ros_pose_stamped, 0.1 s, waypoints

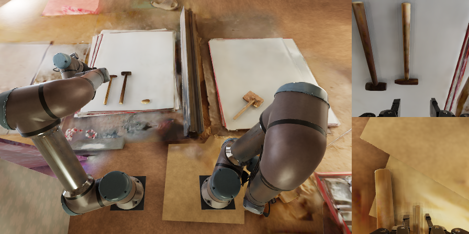R -2 -457 27, -10 8 -99, 94 33 -7, 22. L 712 516 218, 56 0 -83, 0 100 0, 42. Camera -133 -41 1069, 51 2 -86, -1 -100 -2
right_pose: {position: {x: -0.0018, y: -0.4566, z: 0.0268}, orientation: {x: -0.579, y: -0.813, z: -0.003, w: 0.062}}
right_gripper: {position: 0.0220}
left_pose: {position: {x: 0.7119, y: 0.5159, z: 0.2183}, orientation: {x: -0.001, y: 0.956, z: -0.001, w: 0.293}}
left_gripper: {position: 0.0420}

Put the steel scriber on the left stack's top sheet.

right_pose: {position: {x: -0.0006, y: -0.4562, z: 0.0128}, orientation: {x: -0.577, y: -0.814, z: -0.006, w: 0.063}}
right_gripper: {position: 0.0080}
left_pose: {position: {x: 0.7125, y: 0.5157, z: 0.2184}, orientation: {x: -0.001, y: 0.956, z: -0.002, w: 0.292}}
left_gripper: {position: 0.0421}
